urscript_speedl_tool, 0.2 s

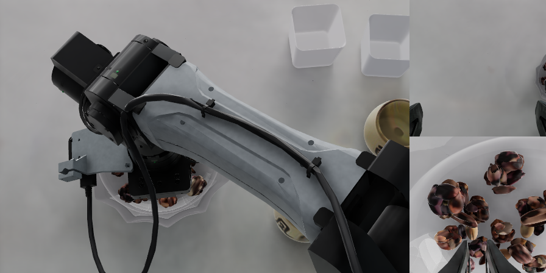R -49 729 203, 4 100 -3, -10 4 99, 17. L -315 466 213, 0 89 46, 100 1 0, 98. Camera 772, 0 95 32, 100 0 0

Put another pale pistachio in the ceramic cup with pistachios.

speedl(in_tool([0.000, 0.002, -0.002, 0.00, 0.00, 0.00]), a=5) # right
rq_move(210) # right
speedl(in_tool([0.000, 0.000, 0.000, 0.00, 0.00, 0.00]), a=5) # left
rq_move(0) # left
